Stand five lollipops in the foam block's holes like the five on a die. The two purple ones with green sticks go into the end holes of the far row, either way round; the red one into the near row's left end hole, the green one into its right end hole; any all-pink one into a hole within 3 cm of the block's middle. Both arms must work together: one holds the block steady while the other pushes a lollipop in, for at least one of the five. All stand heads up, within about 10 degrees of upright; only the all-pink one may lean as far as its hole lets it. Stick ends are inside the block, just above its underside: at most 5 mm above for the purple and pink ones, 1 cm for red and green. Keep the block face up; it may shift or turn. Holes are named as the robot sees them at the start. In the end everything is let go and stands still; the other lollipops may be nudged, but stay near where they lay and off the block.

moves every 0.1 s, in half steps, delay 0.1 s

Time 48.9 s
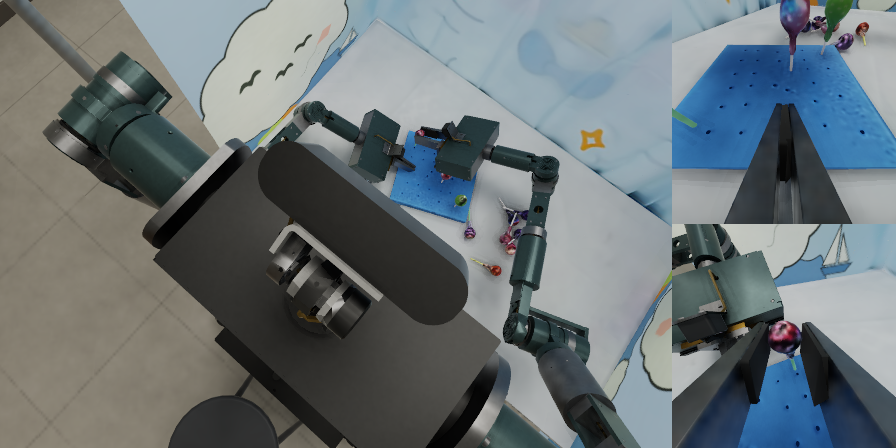C575 R553732367421541545556519581023e588696251 L551749350581553475471500404000e430715310

hold
hold
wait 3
R502504499
R502508499
R502508499
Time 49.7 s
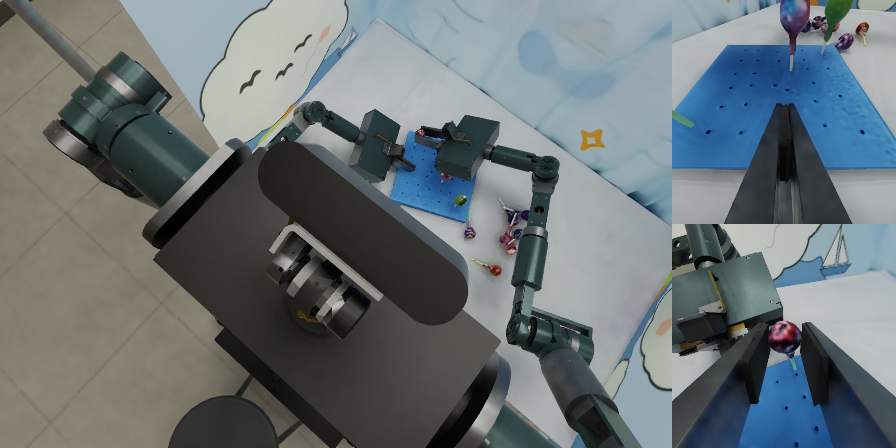C575 R553732367421541545556519581023e589696251 L551749350581553475471500404000e430715310

R502508499
R502508499
R502506499e516500494
R502506499e519500492
R500508497
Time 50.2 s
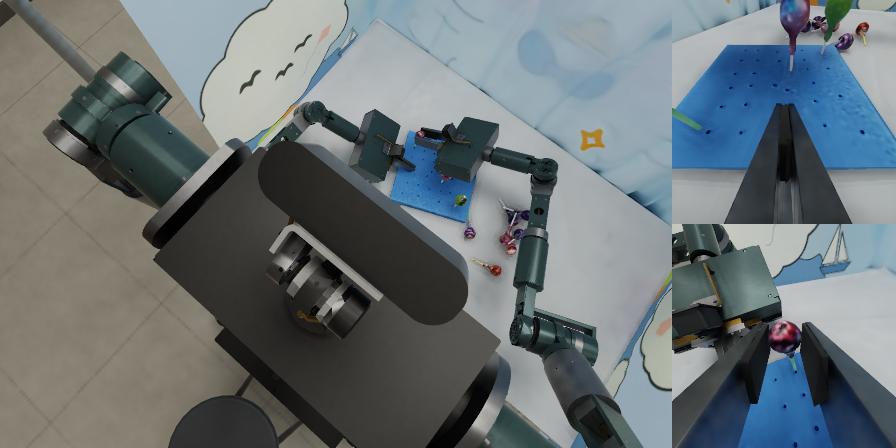C575 R553734366421541545556519581023e591696251 L551749350581553475471500404000e430715310

R500504500
R500504500
R500504500
R500504500
hold
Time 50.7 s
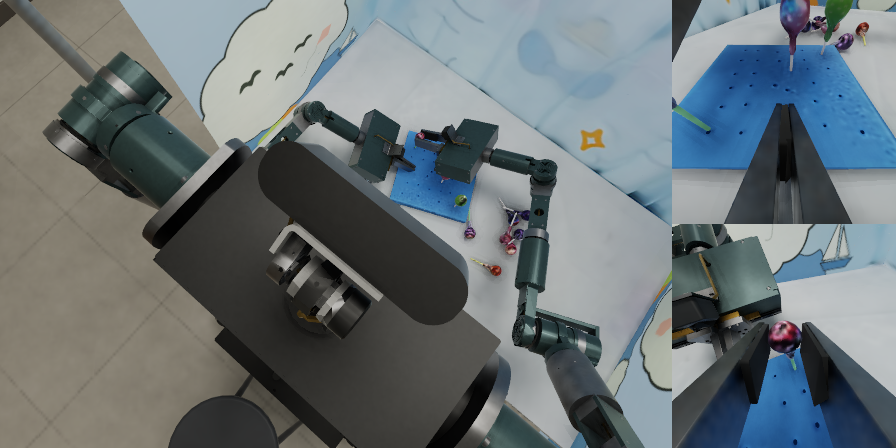C575 R553736366421541545556519581023e592696250 L551749350581553475471500404000e430715310

R500504500e515500496
R500504500e516498494
R502506499
R500504500
R500506500
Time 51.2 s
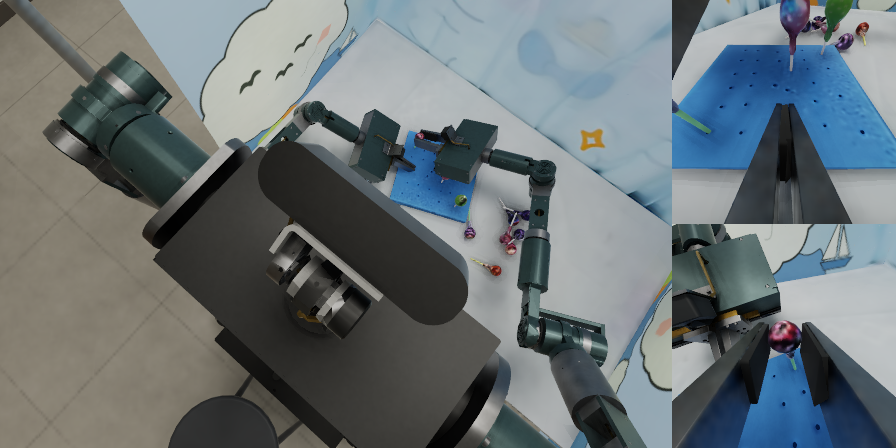C575 R553736366421541545556519581023e594695250 L551749350581553475471500404000e430715310

R500504500
hold
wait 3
R500508500
R500516500
R500516500
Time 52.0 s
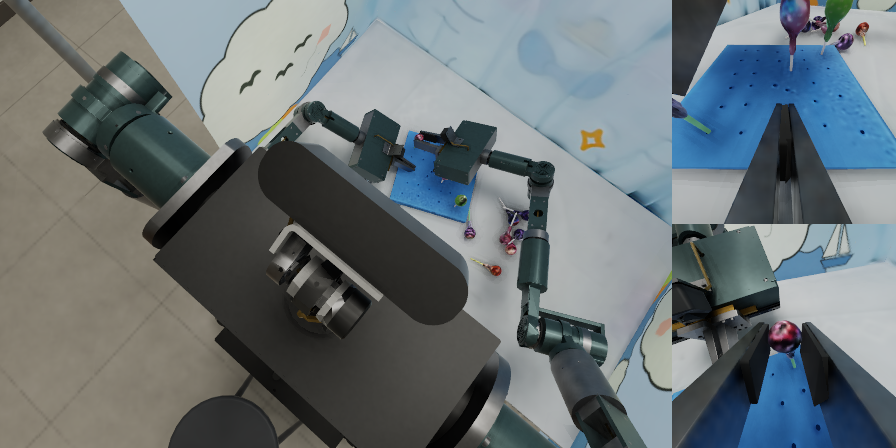C575 R553738366421541545556518581023e594695251 L551749350581553475471500404000e430715310

R500512500
R500506500
hold
hold
hold
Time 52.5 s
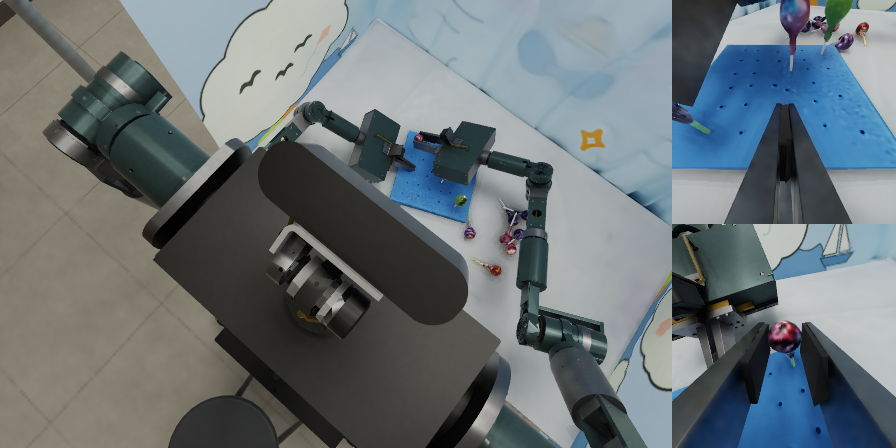C575 R553739367421540545556519581023e593695251 L551749350581553475471500404000e430715310

R500500500502500499516
R500500500502500499516
R499502498500500500505
hold
hold
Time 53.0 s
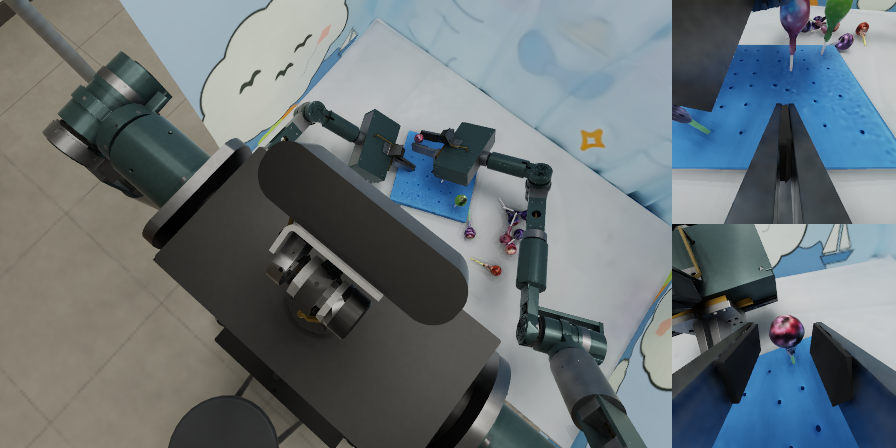C575 R553740366421541546556519581039e594695251 L551749350581553475471500404000e430715310

hold
R507490496
R512478493
R522456476
R528440458
R510452437
R489468418499502498500
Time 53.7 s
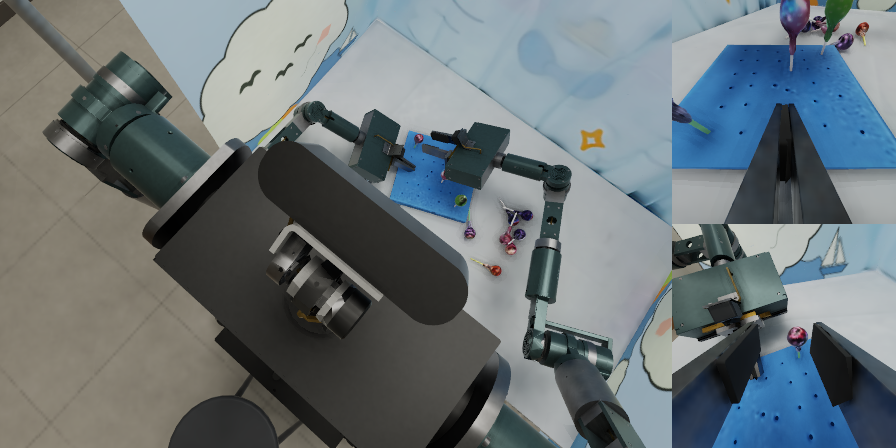C575 R558729360421541546556518581039e597699243 L551749350581553475471500404000e430715310

R477486417491504484507
R474496423488508471507
R479500429485510463500
R486506433480512457500
R495504441477518460500
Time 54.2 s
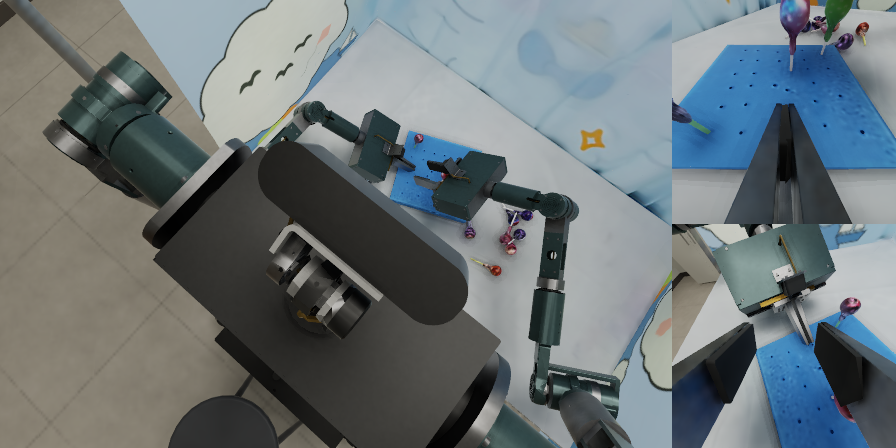C575 R553727339437564545566513574045e601707226 L551749350581553475471500404000e430715310

R502504446475522464500
R511504451472532466500
R518506456469540469500
R531508459471548472500e491488536
R540508461474554472500e489490533
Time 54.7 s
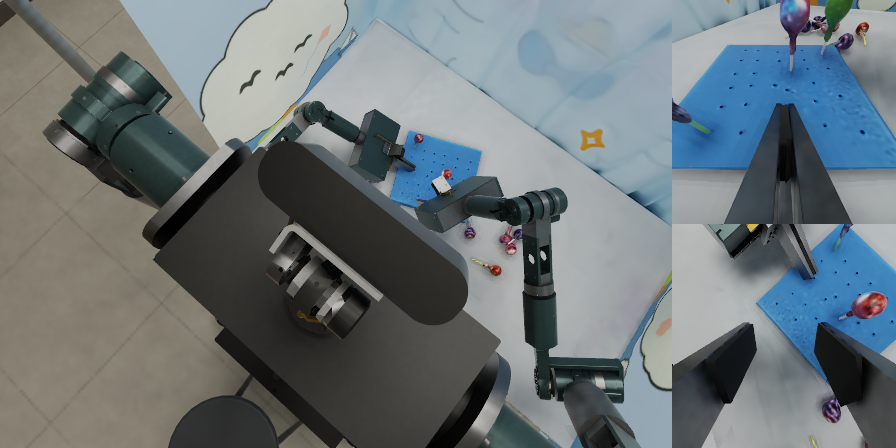C575 R557730324477591535589505546045e602705229 L551749350581553475471500404000e430715310

R556514461478562477500
R564514462485572482500
R576522463492572496500
R583526465501572510500
R575532465502550509500
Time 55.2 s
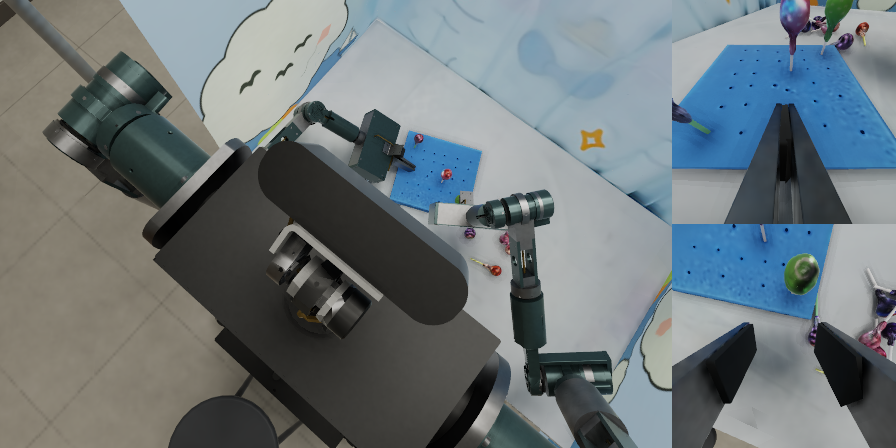C575 R575734314508597523598496483045e599706229 L551749350581553475471500404000e430715310

R559534471502524506500
R534530482500512503500
R514526491
R503514497e515496493
R502504499e516496497
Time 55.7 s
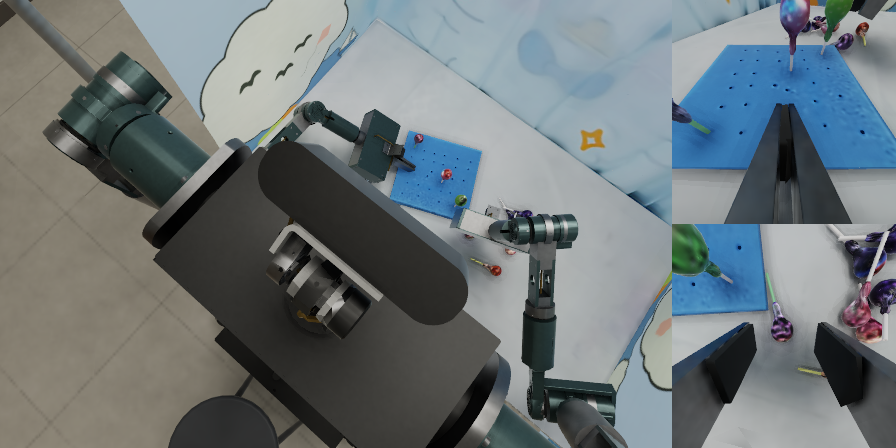C575 R586741309509597523593499464045e600709219 L551749350581553475471500404000e430715310

hold
hold
hold
R498508501
R498518504
R495530507
